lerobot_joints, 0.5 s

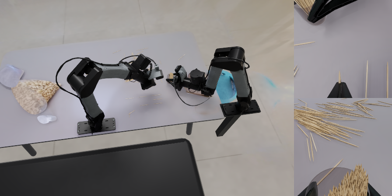R joints 60 120 27 79 8 2, 237 -40 37, 60 76 -26, 78 -62 0, 37. L joints -54 90 49 -15 16 26, 181 65 74, 9 -60 -79, -99 -9 -5, 1. Camera -468 199 1037, 50 -7 -86, -14 -99 0
{"right_j1.pos": 59.6, "right_j2.pos": 120.4, "right_j3.pos": 26.8, "right_j4.pos": 78.5, "right_j5.pos": 7.9, "right_j6.pos": 1.8, "right_grip.pos": 38, "left_j1.pos": -54.4, "left_j2.pos": 89.9, "left_j3.pos": 49.1, "left_j4.pos": -14.6, "left_j5.pos": 16.0, "left_j6.pos": 26.1, "left_grip.pos": 1}

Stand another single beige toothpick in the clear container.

{"right_j1.pos": 59.6, "right_j2.pos": 120.4, "right_j3.pos": 26.8, "right_j4.pos": 78.5, "right_j5.pos": 7.9, "right_j6.pos": 1.7, "right_grip.pos": 29, "left_j1.pos": -48.9, "left_j2.pos": 90.3, "left_j3.pos": 40.2, "left_j4.pos": 18.6, "left_j5.pos": 29.6, "left_j6.pos": 17.9, "left_grip.pos": 0}
